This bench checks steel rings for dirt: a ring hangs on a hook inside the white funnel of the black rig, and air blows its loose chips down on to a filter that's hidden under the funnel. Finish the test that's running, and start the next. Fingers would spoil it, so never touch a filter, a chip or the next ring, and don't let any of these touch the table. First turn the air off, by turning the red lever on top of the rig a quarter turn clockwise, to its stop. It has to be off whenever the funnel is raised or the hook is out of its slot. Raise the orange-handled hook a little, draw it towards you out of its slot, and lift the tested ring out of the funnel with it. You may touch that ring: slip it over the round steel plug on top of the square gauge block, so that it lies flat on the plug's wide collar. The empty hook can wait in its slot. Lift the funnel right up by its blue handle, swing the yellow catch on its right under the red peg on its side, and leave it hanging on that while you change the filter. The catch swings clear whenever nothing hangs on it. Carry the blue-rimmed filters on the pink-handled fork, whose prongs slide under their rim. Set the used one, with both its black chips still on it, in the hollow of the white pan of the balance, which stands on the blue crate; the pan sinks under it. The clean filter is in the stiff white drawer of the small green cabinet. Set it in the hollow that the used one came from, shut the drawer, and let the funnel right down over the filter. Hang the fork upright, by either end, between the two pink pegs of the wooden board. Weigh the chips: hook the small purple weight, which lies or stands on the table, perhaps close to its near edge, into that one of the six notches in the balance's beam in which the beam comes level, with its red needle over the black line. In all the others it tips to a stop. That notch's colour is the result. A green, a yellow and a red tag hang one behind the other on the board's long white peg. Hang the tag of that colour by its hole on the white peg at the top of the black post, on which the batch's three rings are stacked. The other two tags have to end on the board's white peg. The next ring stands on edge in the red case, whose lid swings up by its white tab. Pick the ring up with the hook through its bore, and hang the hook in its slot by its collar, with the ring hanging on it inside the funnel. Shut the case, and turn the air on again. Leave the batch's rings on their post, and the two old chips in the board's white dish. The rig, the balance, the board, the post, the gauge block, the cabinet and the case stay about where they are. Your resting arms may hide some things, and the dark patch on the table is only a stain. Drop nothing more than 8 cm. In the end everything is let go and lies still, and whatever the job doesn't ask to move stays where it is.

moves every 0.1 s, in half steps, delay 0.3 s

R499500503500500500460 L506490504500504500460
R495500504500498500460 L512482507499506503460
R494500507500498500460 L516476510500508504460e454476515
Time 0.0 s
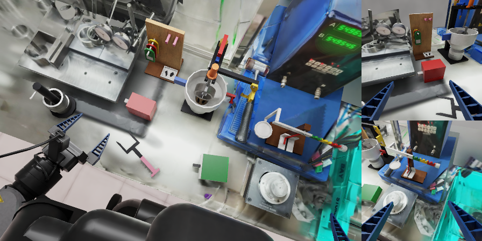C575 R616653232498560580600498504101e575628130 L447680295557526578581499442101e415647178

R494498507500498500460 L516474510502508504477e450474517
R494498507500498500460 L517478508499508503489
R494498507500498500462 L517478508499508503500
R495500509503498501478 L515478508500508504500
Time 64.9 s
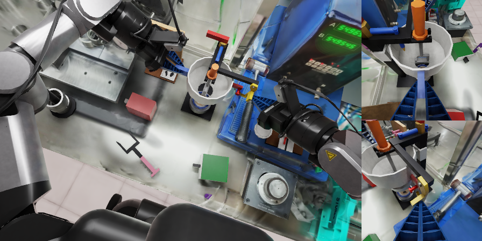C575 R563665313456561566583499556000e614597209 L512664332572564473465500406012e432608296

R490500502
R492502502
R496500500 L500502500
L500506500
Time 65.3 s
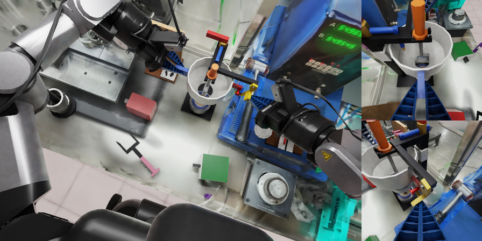C575 R562665313456561566583499556000e614597210 L512664332572564473465500406012e432608296

L500506500
L500508500
L500510500
L500510500
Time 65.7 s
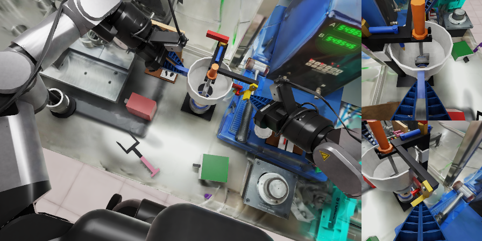C575 R561665314456561566583499556000e614597210 L512664332572564473465500406012e432608296

L500508500
L500508500
L500508500
L500506500
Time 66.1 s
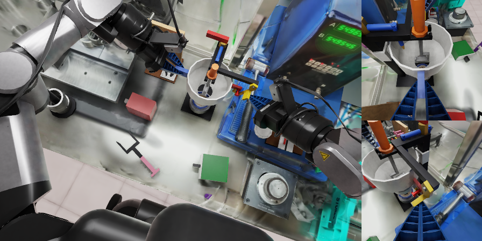C575 R561665313456561566583499556000e614597210 L512666332572564473465500406012e432608296

L500504500
hold
hold
L500502500500500500521
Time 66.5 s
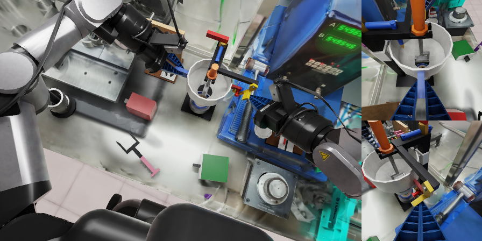C575 R561665313456561566583499556000e614597210 L512666332572564473465500406012e432609296

L500502500500500500521
L500502500500500500516
hold
hold
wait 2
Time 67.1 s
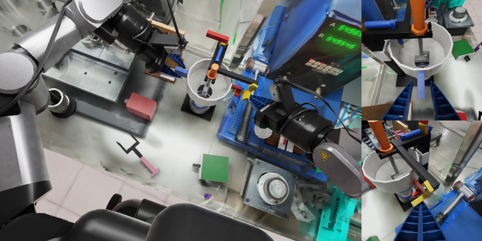C575 R561665313456561566583499556000e614597210 L512667332572564473465500406032e432609296

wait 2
R503500496497500499500 L490492502
R506500495 L483484506
R507496497 L478478510
R509498496 L480476509
R508500494 L478476510
R506500495 L482478508
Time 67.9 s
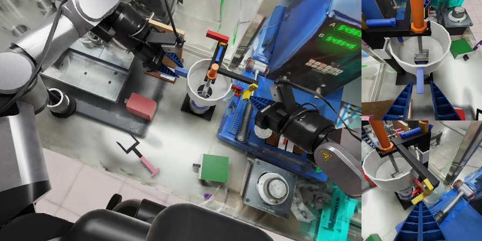C575 R562665313456562565583499556000e614597209 L509665333572564473465499406032e431608296

R506498495 L484478508
R506498495 L482476508
R506498495 L478474510
R506498493 L480474509
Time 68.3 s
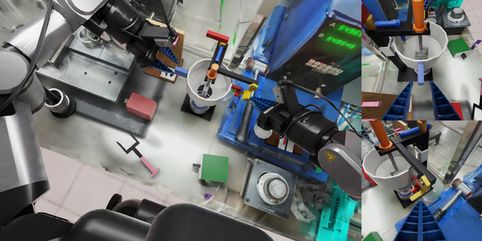C575 R563665312456562565583499556000e614597208 L506662334572564473465499406032e431607295

R506496493 L480476509
R506498495 L484478508
R506490495500500500526 L491486504
R506486493500502500526 L499492503
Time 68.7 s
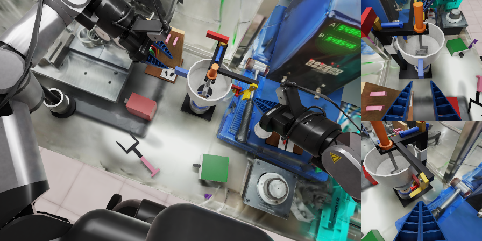C575 R565664310457562565583499556000e615597206 L501658336572564473465499406032e430606295

R504482494500500500517 L500494500
R504484494 L502494499e502486499
R505484497 L502496499e504486498
R505486496 L496500502
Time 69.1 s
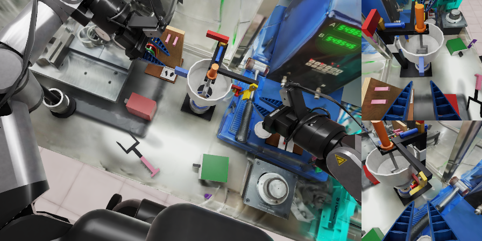C575 R566662309457563565583500556024e615596204 L500657337572564473465500406032e430605295

R503486496
R503488496
R503490496
R501490497
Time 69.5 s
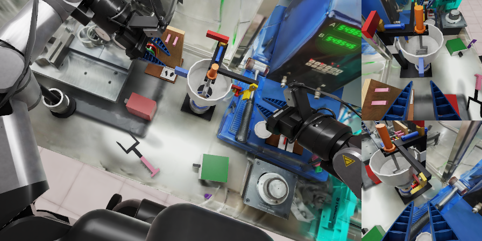C575 R567659308457563565583500556025e615595202 L500656337572564473465500406032e431604295

R501490497
R501490497
R502492499
R500492500
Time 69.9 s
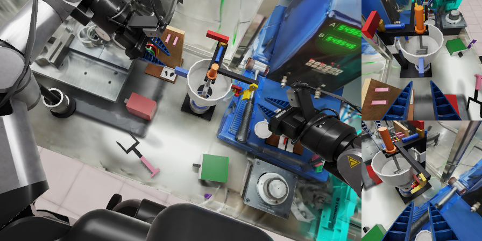C575 R567658307457563565583500556025e615594201 L500656337572564473465500406032e431604295

R502492499
R502492499
R501492497
R499492498
